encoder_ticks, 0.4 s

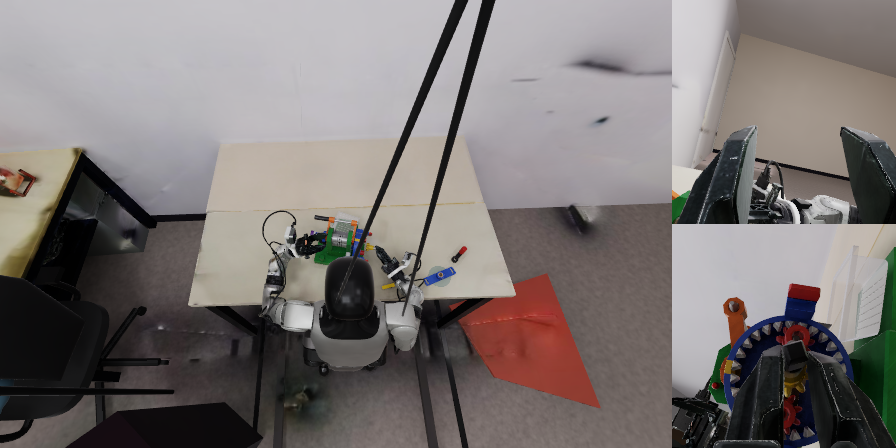R joints 1 -9 -21 -6 89 51 19, 290 -112 95, 80 58 14, 20 -4 -98, 11. L joints -23 35 1 2 -68 21 -77, 257 81 232, 4 -86 51, -97 9 23, 42. Camera -179 24 1119, 49 2 -87, 1 -100 -1
2056,1944,1813,1984,3061,2632,2259,11,1791,2449,2056,2069,1273,2290,1168,42

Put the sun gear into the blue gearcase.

2059,1971,1829,1960,3049,2617,2234,0,1791,2449,2056,2069,1273,2290,1168,42
